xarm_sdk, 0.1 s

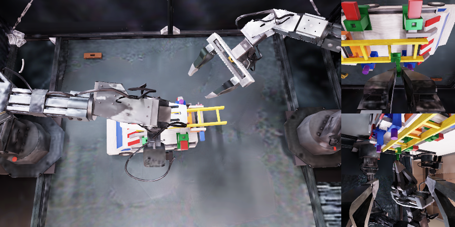R 93 -63 253, -39 69 -61, -86 -51 -3, 67. L 31 57 205, 29 3 -96, -4 100 2, 6. Camera -188 29 822, 34 -2 -94, -3 -100 1
right.set_servo_cartesian([92.5, -62.7, 252.6, -177.5, 52.2, -57.5])
right.set_gripper_position(834)
left.set_servo_cartesian([30.7, 56.7, 205.2, 179.0, 17.2, -178.1])
left.set_gripper_position(71)

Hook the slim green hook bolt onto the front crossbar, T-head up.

right.set_servo_cartesian([92.3, -62.6, 252.8, -177.4, 52.2, -57.4])
right.set_gripper_position(839)
left.set_servo_cartesian([30.3, 57.9, 199.8, 178.9, 17.5, -177.8])
left.set_gripper_position(0)
